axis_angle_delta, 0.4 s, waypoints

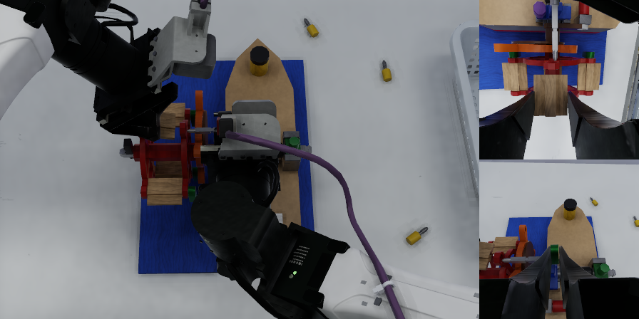R 314 3 193, 99 4 -13, 4 -100 0, 9. L 323 105 187, -9 -60 -79, -99 -4 14, 35. Camera 4 4 860, 37 0 -93, 2 -100 1

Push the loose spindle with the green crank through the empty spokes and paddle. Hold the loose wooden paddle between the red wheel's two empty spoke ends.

right position: 0.0 0.0 0.0; rotation: -0.99 -0.05 0.12 0.2; gripper: 0.0
left position: 0.0 -0.5 0.0; rotation: -0.98 -0.20 0.08 6.3; gripper: 0.0
